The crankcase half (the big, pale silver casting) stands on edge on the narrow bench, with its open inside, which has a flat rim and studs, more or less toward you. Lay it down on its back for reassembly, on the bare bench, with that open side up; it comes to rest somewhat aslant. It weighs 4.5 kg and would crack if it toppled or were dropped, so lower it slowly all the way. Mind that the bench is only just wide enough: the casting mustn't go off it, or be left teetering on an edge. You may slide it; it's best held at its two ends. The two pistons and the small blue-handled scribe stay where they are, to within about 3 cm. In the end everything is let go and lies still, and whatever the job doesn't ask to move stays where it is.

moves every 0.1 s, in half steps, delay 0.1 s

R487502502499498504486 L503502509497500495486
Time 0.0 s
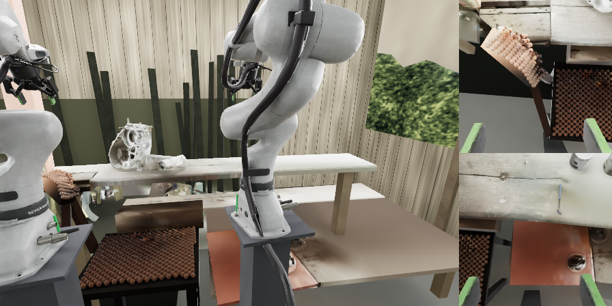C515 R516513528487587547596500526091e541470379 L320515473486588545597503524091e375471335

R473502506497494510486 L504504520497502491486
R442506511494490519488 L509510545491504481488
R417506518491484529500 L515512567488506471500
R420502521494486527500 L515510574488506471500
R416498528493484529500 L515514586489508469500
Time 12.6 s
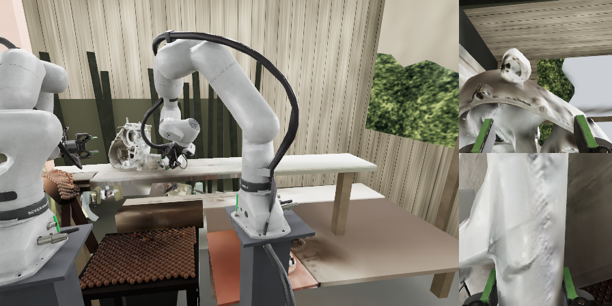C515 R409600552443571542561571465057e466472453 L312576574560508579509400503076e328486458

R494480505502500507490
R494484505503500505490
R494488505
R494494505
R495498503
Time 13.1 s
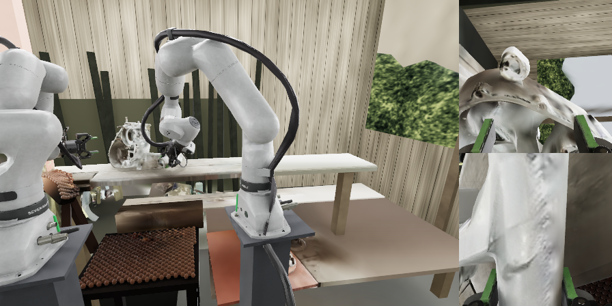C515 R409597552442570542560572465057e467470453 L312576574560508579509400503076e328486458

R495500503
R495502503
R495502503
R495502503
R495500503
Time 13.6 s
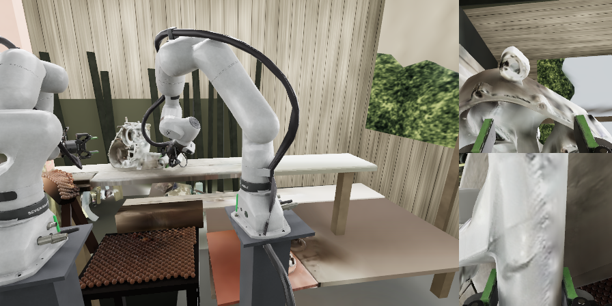C515 R409597552442569543560572465057e467470453 L312576574560508579509400503076e328486458

R495500503
R495502503
R495502503
R495502503
R493502502
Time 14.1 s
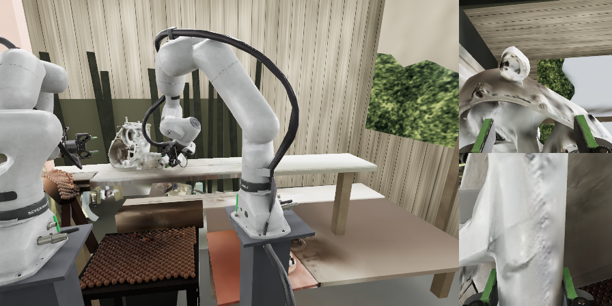C515 R409597552441569543560572465057e467470453 L312576574560508579509400503076e328486458

R494502500
R496498505500498500490
R500496513499496497490
R504492520499492497490
R508490528499488496490
R511490533497488495490
R513492533497486497490
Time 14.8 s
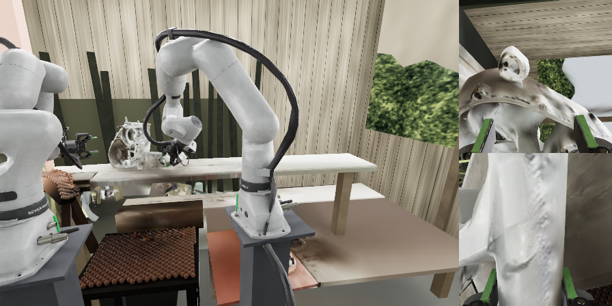C515 R410596555440569541562572468057e468470455 L312576574560508579509400503076e328486458

R515494534497486497490
R515496532497486497490
R515498532496486499490
R518502531496486499490
R518508531496488499490
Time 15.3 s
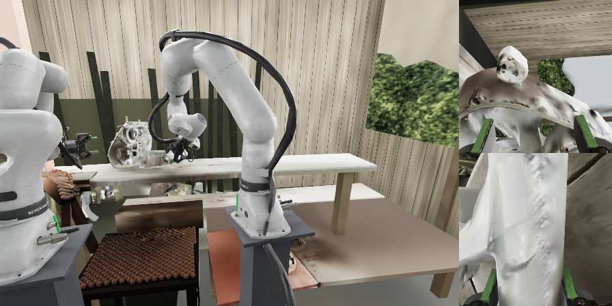C515 R413594562437569535565572475057e469470459 L312576574560508579509400503076e328486458

R520514531496488499490
R521520532496488499490
R523524532496486499490
R523526534496486499490
R525528535496486499490
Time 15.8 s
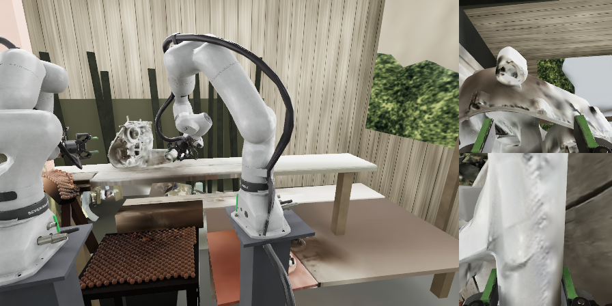C515 R415594568433568530565573480057e470472464 L312576574560508579509400503076e328486458

R523528534496486499490
R525528533496486499490
R525530533496486499490
R525530533496486499490
R525532533494486498490
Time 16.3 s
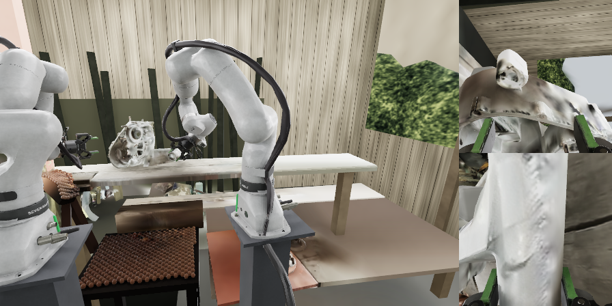C515 R417594575429566525565575486057e470475470 L312576574560508579509400503076e328486458

R525532533494486498490
R525534533494486498490e510530554
R525536533492486498490e512532556
R526538529492488498490
R525542527492488500490
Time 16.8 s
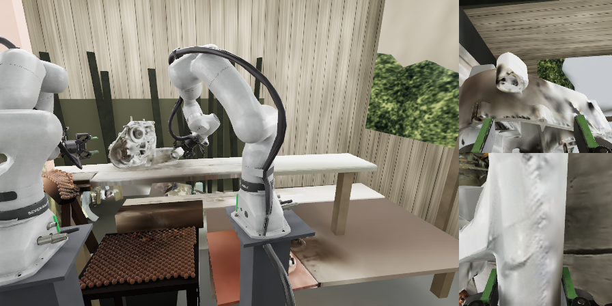C515 R419594582427565519565575493057e470479477 L312576574560508579509400503076e328486458

R524544522492490500490
R524546518490490499490
R524544512490492497490
R523544507490494497490
R523550499490496499490
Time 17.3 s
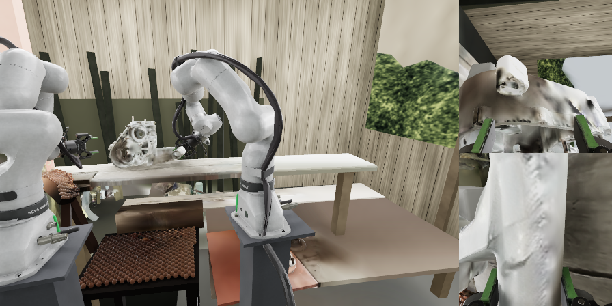C515 R420595588425564515565576497057e471483482 L312576574560508579509400503076e328486458

R523556493489498501490
R524560489489500501490
R525562487489500503490
R525566487488500505490
R524568484488500505490
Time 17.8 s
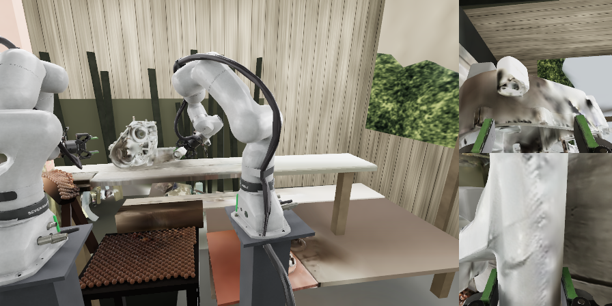C515 R420596589423563514563578498057e471485484 L312576574560508579509400503076e328486458

R524562484489502503490
R522558484489502501490
R522552484490502499490
R522550484490502499490
R522550484490502499490
R522550484490502499490
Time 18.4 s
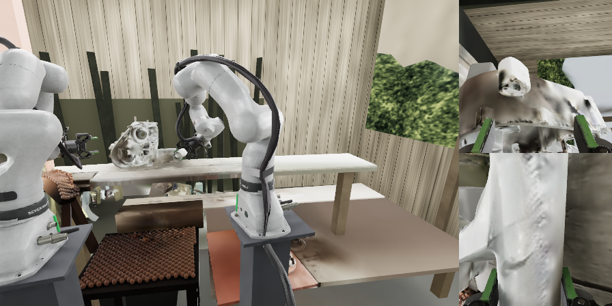C515 R420598589422561513561579497057e472486485 L312576574560508579509400503076e328486458

R520548483490502497490
R519542487493500496490
R518530491495500494490
R517530493495500494490
R517530493495502494490
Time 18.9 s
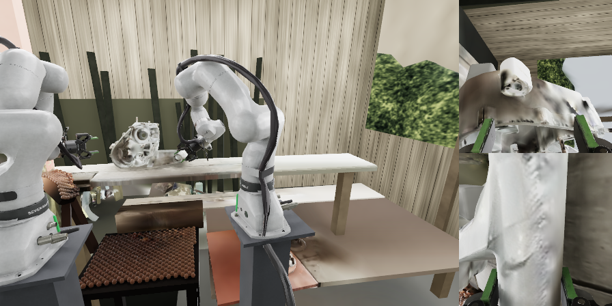C515 R421600588421560512560580495057e473487487 L312576574560508579509400503076e328487458

R517530493495502494490
R517530493495502494490
R517530493495502494490
R517530493495502494490
R517530493495502494490
R517530493495502494490
R517530493495502494490
R513528493495502494490 L501506509
R510528495495502494490 L503512516
R510528495496502492490 L508522528
R510528495496502492490 L511532539
R510528495496502492490 L515538551
R510528495496502492490 L519542558
R508522496496502492520 L521536565
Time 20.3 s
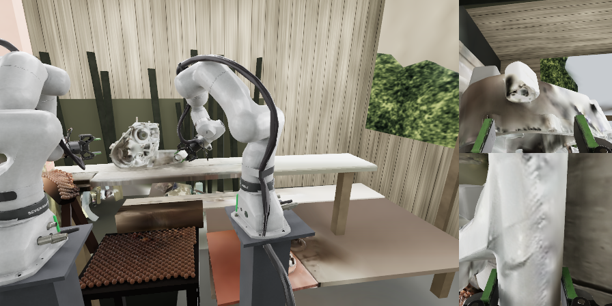C515 R421600588421560512560580495057e473487487 L315580579561509579511401504076e329490461

R507516498496502492520 L525532568
R503508499496502492520 L528524570
R496500499497502495513 L530516566
R485498493 L519512552499498496500
R479502487497500495500 L517510545500496494500
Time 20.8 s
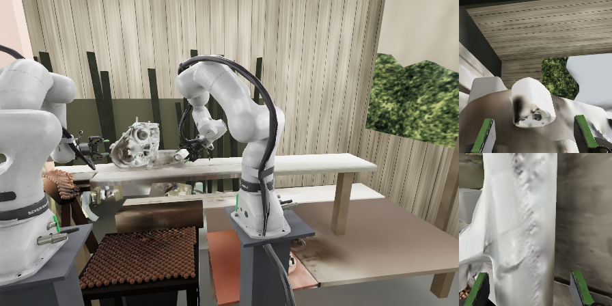C515 R423600590421560513560580495077e474487488 L321584589561510578511401503076e330497464

R478508485496500492500 L513508540500496494500
R478510485496500492500 L511508537500496494500
R479512485496500492500 L507508530500496494500
R479514485496500492500 L506508527500496494500
R479516485497500491500 L505508525500496494500
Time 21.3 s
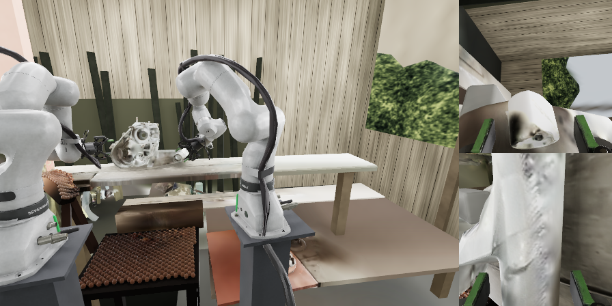C515 R423599590421561512561579495077e474486488 L324584594561509579511401503076e332499466

R479518487499500491500 L505506525499498496500
R481518488499500491500 L505506525499498496500
R481520488499500491500 L507506525500498494500
R479520487497500489500 L507508525500496494500
R479520487497502491500 L504508520500496494500
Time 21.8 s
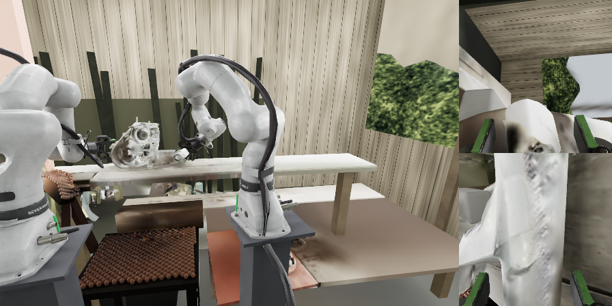C515 R422599590422561511561579495077e474486488 L326584597561509578511401503076e332501466

R479520487499502491500 L502508515500496494500
R479522487499502491500 L498506512500496494500
R479522485499502491500 L495506511499496496500
R479522485499500491500 L495504511499496496500
R481520486498500493500 L495504509500496494500
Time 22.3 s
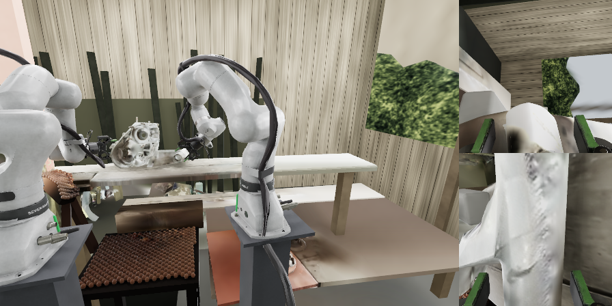C515 R421599590423563512562578495077e473487488 L327585598561509579511401503076e332502467

R488518490 L498504508
R499512497 L498504506
R505504504 L499502504
R508498509
R505496506
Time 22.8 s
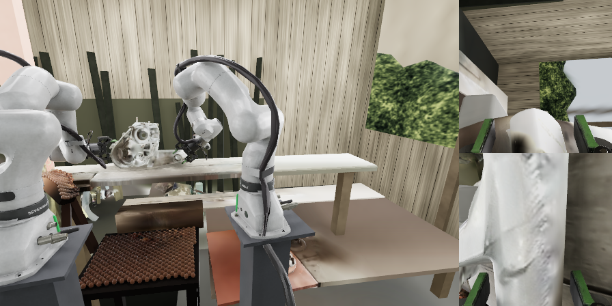C515 R420602588425565511565576494077e471488486 L326586599560508579509400503076e332503467

R499496502
R496498499
R496498499
R497500497
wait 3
R497498497
hold
hold
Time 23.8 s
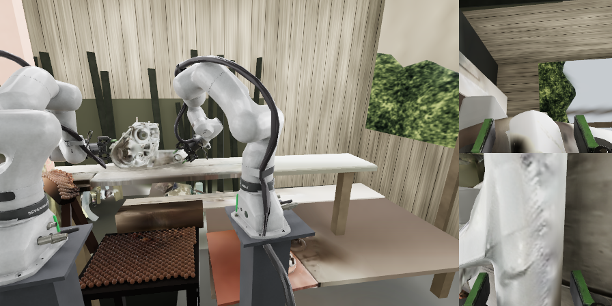C515 R420602589425565511565576494077e471488486 L326585599560508580509400503076e332503467

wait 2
L505500497
L507500498
L509502499
L509502499
L507502498
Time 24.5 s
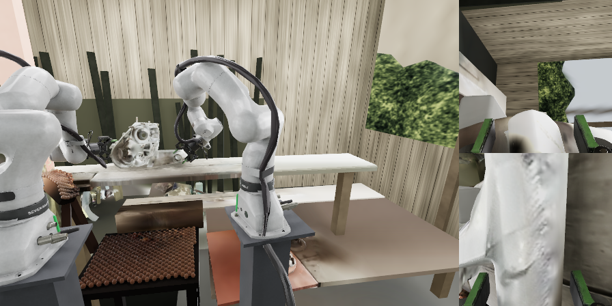C515 R420602588424565511564576494077e471488486 L327585599560507579508400503076e332503467

L505502497
L503504497
L503504497
R500498500500500500460 L501504496499500502460
R500498500500500500460 L501504496499500502460
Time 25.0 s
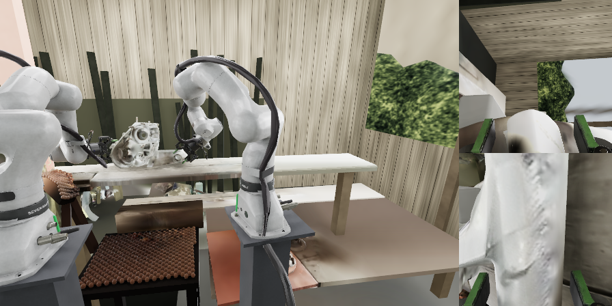C515 R420602589424565511564576494074e471488486 L327585599560507579508400503073e332503467

R500498500500500500460 L501502496499500502460
R500500500500500500460 L503500497499500502460
R502500501500500500460 L509498499499502502460
R502500501500500500460 L509500497499502502460
R502500501500500500460 L509500497499502502460
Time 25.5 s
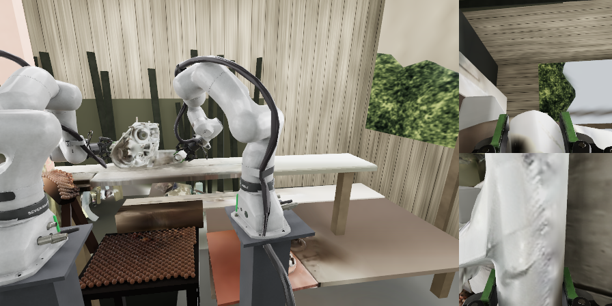C515 R420601589424565511564576494057e471488486 L326586599560508580508400504052e332503467

L509500497499502502460
L509500497
L509500497
L509500497
L509500497
L509500497
L509500497
L509500497
L509500497
L509500497
L509500497
L509500497
L509500497
L509500497
L509500497
L509500497
L509500497
L509500497
R502492501 L509492499
R500484500 L507484498
R500476500 L504476499
R500470500 L504470499
R500464500 L503464499
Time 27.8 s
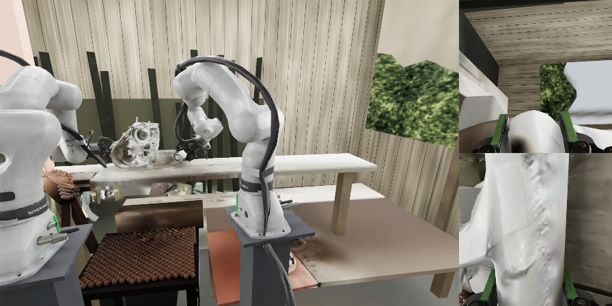C515 R420601589424564511564576494057e471488486 L326586599559509580509401504052e333503467

R500458500 L500458500
R498458499 L500458500
R498458499 L499458502
R498458499 L499458502
R498458499 L499458504
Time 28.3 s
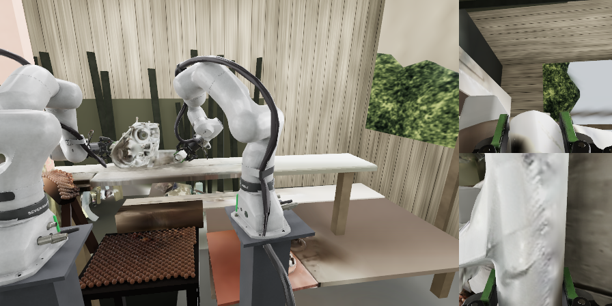C515 R420601588425565510565576494057e472487486 L327586599559511580510401505052e333502467

R496460501 L497458503503502497490
R496460501 L497458503504502495490
R493460502 L494458505504502495490
R491462503 L492458506506502495490
R487464507503504505490 L489456507506500495490
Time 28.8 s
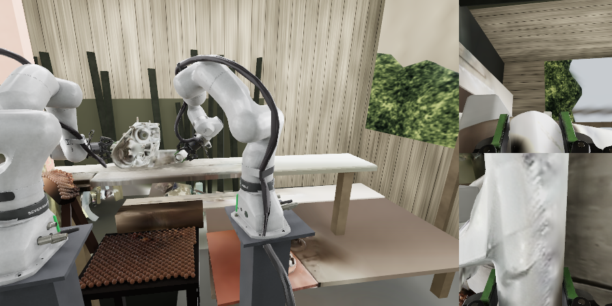C515 R422601588426567509566575494057e472486486 L328586598561512579512401506051e333501467

R485466508502504507490 L487456508506498494490
R483468507502504507490 L486456510506498494490
R485472508502502507490 L487458508506498494490
R487478508500502506490 L489464507506498494490
R490486505500502506490 L492474506504498493490
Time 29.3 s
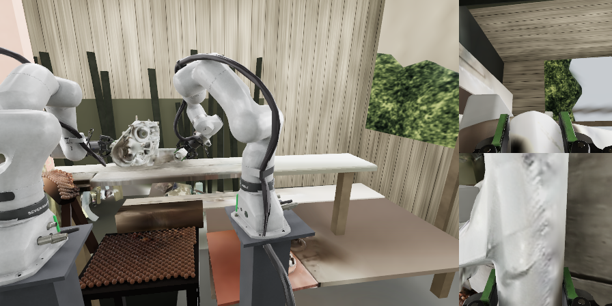C515 R421597588426566511566575495057e472485485 L327583599560511579512401505051e333500466

R492494504 L496484505504498493490
R496504501 L499492502502500494490
R498508499 L501496503502500494490
R500508500 L503496503
R499508502 L503496503
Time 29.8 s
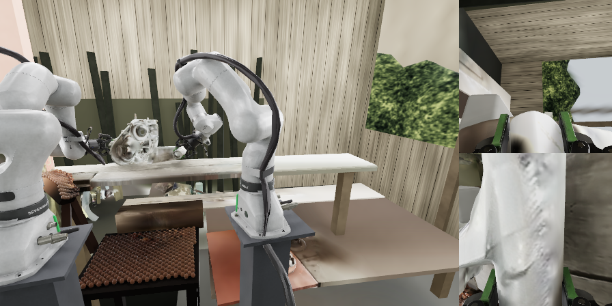C515 R420595588425565511565576494057e472484484 L326581599560510579511401505051e333499466

R499508502 L503496503
R499508502 L503496503
R499508502 L503498503
R501508503 L505498504
R501508503 L505498504
R501508503 L505500504
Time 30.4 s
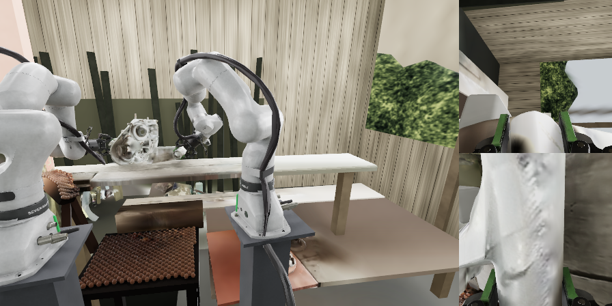C515 R420596588424564512564577494057e472484484 L326581599560509579509401505051e333499466

R499506502 L503500503
R499506502
R497504503
R497504503 L501496503
R497502503 L501496503
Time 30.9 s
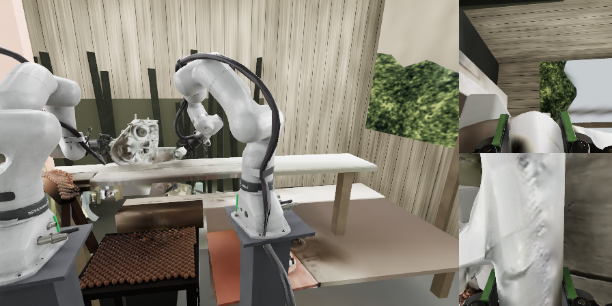C515 R420596588424564511564577494057e472484485 L326581599560509579509400505051e333500466

R499502504 L503496503
L503496503
L503496503
L505496504
L505496504
L505496504
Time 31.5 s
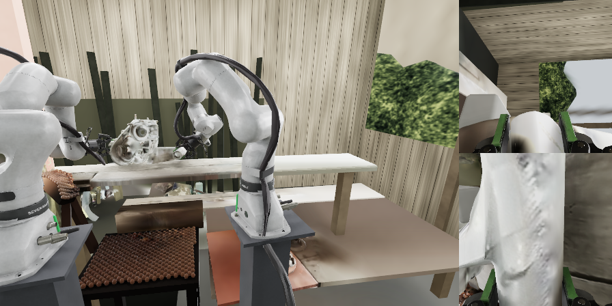C515 R420596589424564511564577494057e473484485 L326581599560509580509400504051e333499466

L505496504
R503496499 L505492504
R503490499 L506486502
R504484495496500499490 L508480500498502499490
R505476491 L509474499
R508468488492502498490 L511470497494502500490
R510462482489502496490 L514464494491502501490
R514456475484502497490 L518460491487502502490
R516456467482502497490 L521460486484502503490
R521456460478502497490 L525464481480502504490
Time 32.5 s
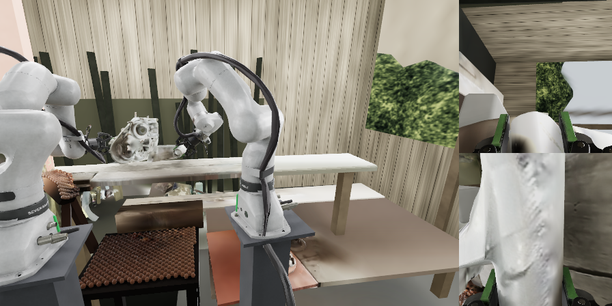C515 R420592589424565509564576492057e474482484 L326578599560509579505400507051e333497465

R523458453476502497490 L528468477477504505490
R525460447473504498490 L529472474475504507490
R524462445473504498490 L530474472475504507490
R524464445473504498490 L528478471475502507490
R522466444473504498490 L526480470475502507490
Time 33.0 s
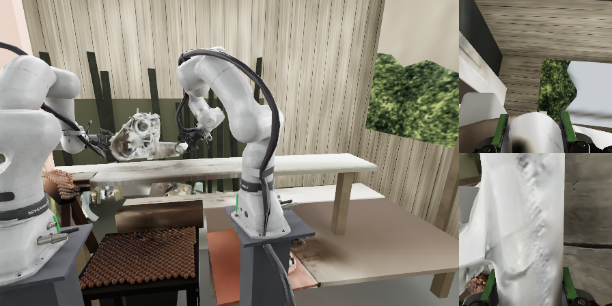C515 R423587585425566501565574483057e476479484 L329575597562517577504402519051e335491464

R520466443473504498490 L524482470475502507490
R520466443473504498490 L524482470474502509490
R517466445473502498490 L522482471474502509490
R517466447473502498490 L522480471474500509490
R517464447473502498490 L520480471474500509490
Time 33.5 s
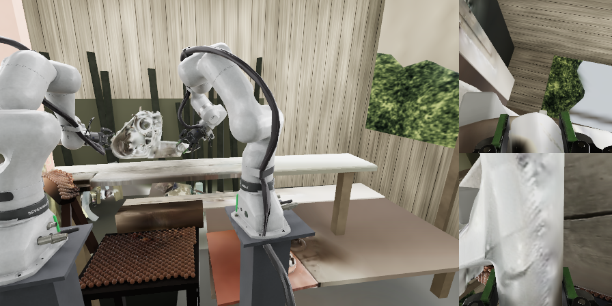C515 R427584579426567493566570473057e479476483 L333575593563526573503405532051e338487462

R515464446473502498490e528464486 L520480471474500509490
R515464446475502500490 L520480471476500509490
R512464447475500500490 L517478472476500509490
R510462447474500502490 L515478473476500509490
R509458446475500500490 L513478473476500509490
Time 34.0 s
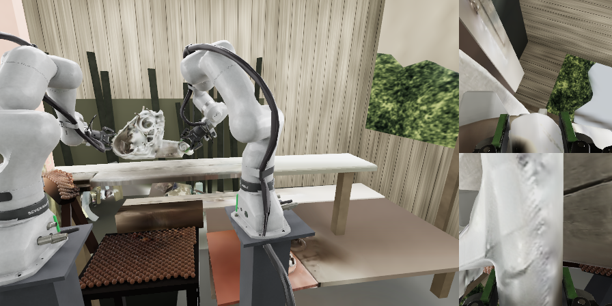C515 R431582575428567485567564463057e481473483 L337575589565535567502411545051e341483460

R507456445475500500490 L512478474478498510490
R507454445475500500490 L510478474478498510490
R505452445472500502490 L510480474478498510490
R505452445472500502490 L510480474478498510490
R504450447472500502490 L512480476480498510490
